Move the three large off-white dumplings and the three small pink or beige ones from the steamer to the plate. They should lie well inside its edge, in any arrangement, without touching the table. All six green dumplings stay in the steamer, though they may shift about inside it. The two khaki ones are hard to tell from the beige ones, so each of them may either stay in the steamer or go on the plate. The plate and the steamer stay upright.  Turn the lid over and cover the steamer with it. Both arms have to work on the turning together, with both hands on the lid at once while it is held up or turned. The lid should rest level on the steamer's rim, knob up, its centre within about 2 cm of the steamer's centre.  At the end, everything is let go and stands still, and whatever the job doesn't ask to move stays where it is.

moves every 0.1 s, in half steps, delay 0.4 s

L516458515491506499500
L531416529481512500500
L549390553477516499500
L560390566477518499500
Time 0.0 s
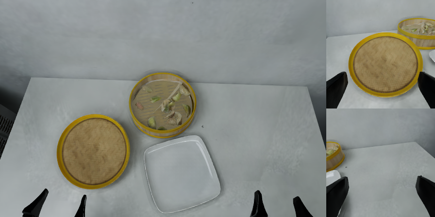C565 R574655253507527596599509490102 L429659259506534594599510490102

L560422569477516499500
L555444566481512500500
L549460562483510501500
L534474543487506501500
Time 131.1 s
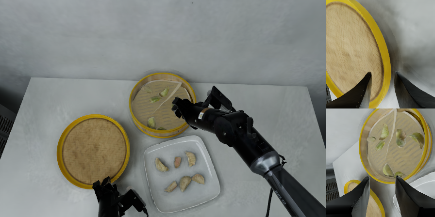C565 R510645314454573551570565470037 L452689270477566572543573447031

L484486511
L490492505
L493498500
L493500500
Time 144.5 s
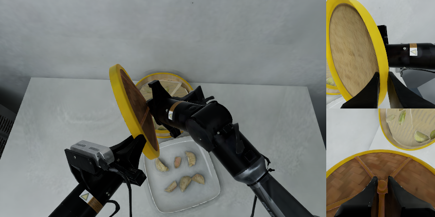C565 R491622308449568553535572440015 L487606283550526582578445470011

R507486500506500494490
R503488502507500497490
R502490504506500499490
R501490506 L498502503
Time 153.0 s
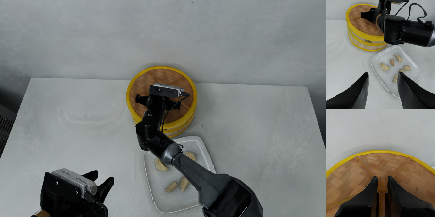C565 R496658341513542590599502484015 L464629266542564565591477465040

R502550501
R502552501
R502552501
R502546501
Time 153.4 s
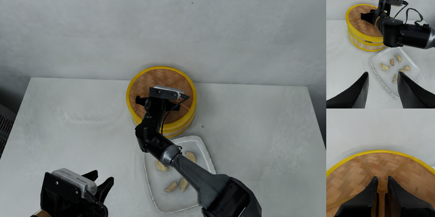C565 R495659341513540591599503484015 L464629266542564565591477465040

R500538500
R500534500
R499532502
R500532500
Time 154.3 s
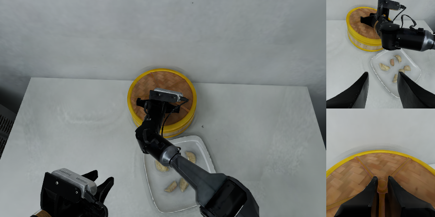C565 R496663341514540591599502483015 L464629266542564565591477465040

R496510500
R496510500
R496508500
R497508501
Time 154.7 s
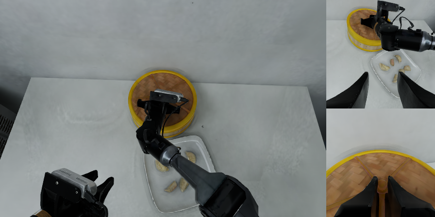C565 R496665341514541590599501484015 L464629266542564565591477465040

R497508501
R497508501
R496508500
R497508501
R497508501
R496508500
R497508501500498500521
R497508501499500502521
R497508498500500500516
R490506489
R485504486
R489504488
R490502489
R495488485
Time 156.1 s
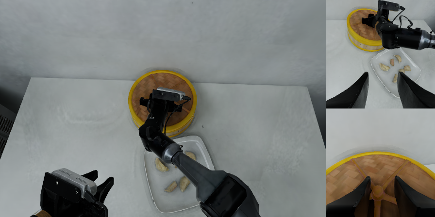C565 R498666343515540590599501483034 L464629266542564565591477465040

R498472480498500499500
R498454466
R496436455
R493428441
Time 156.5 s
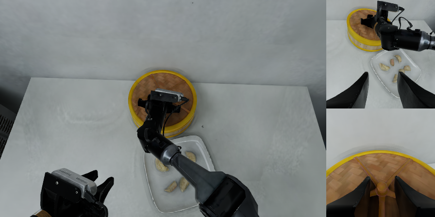C565 R496666342514540590599501484034 L464629266542564565591477465040

R492428431
R496452450
R502474475
R504492493
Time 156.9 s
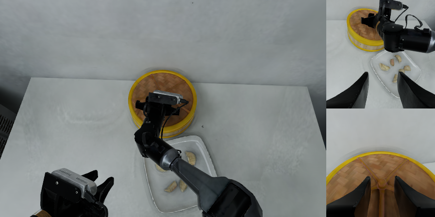C565 R495660336514541590599502484034 L464629266542564565591477465040

R508498498
R508496498
R507496500
R507496500
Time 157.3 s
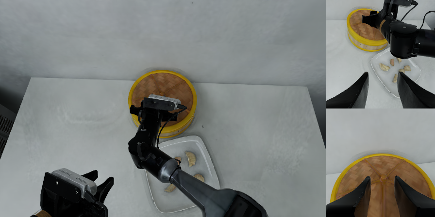C565 R493652329513540591599502485034 L464629266542564565591477465040

R504494500
R504496500
R503498502
hold
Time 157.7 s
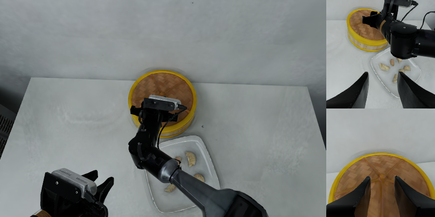C565 R493653329513541590599501485034 L464629266542564565591477465040

hold
hold
hold
hold
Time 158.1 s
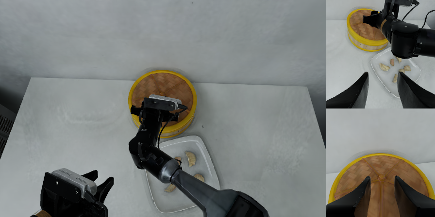C565 R493652328514541590599501485034 L464629266542564565591477465040

hold
hold
hold
hold
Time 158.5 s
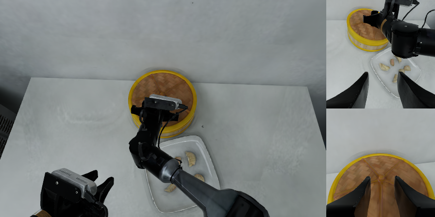C565 R494652329514541590599501484034 L464629266542564565591477465040

hold
hold
hold
hold
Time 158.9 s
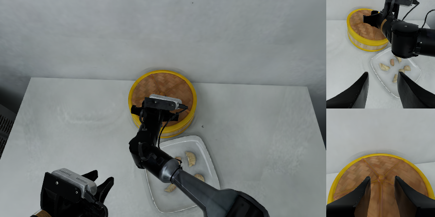C565 R494652329514541590599501484034 L464629266542564565591477465040

hold
hold
hold
hold
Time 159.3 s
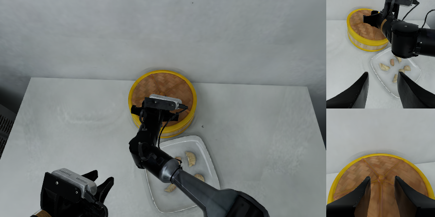C565 R494652329514541590599501484034 L464629266542564565591477465040

done
